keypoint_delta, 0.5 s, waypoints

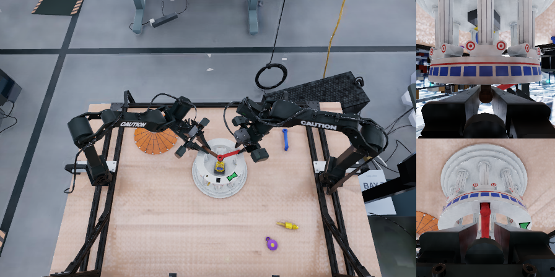R 94 865 341, -47 85 -23, 40 -2 -92, 22. L -26 889 347, 76 36 -54, 58 -1 81, 13. Camera 1040, -2 91 41, 100 2 0

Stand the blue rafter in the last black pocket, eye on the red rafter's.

R595536525500502525532527541 L500500500493500490507500510
